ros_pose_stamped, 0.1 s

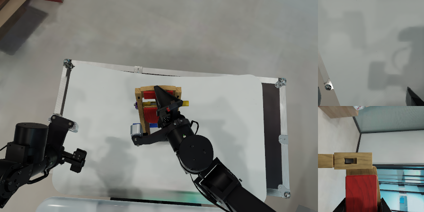R 367 14 263, 85 49 -21, 22 3 98, 33. L 226 271 120, 24 -7 -97, -26 -97 0, 87. Camera 226 3 759, 22 1 -98, 7 -100 0
right_pose: {position: {x: 0.3675, y: 0.0137, z: 0.2633}, orientation: {x: 0.415, y: 0.656, z: 0.559, w: 0.290}}
right_gripper: {position: 0.0327}
left_pose: {position: {x: 0.2260, y: 0.2713, z: 0.1203}, orientation: {x: 0.983, y: -0.129, z: 0.127, w: 0.016}}
left_gripper: {position: 0.0873}

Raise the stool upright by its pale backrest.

right_pose: {position: {x: 0.3584, y: 0.0102, z: 0.2752}, orientation: {x: 0.423, y: 0.645, z: 0.562, w: 0.298}}
right_gripper: {position: 0.0000}
left_pose: {position: {x: 0.2259, y: 0.2712, z: 0.1201}, orientation: {x: 0.983, y: -0.130, z: 0.127, w: 0.017}}
left_gripper: {position: 0.0878}
